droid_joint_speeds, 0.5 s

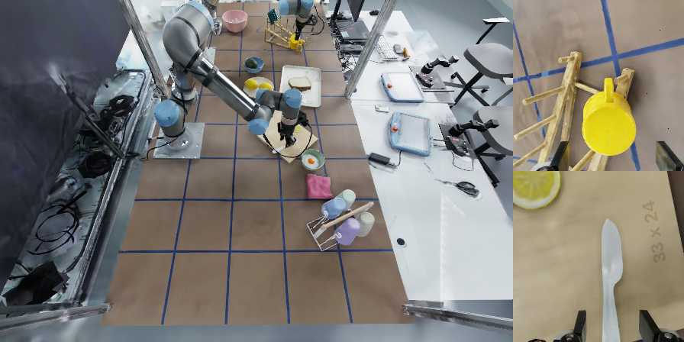R joints 72 -69 107 -130 -90 -46, 579 -420 60, 0 0 -100, 47 -88 0, 51. L joints -85 -125 -79 -63 120 18, 709 435 148, 0 51 -86, -21 -84 -50, 78. Camera 423 -1126 1010, 1 49 -87, 100 0 1

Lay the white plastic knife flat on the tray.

[0.00, 0.03, 0.01, -0.04, 0.00, 0.00, 0.42, 0.00, 0.00, 0.00, 0.00, 0.00, 0.00, 0.11]
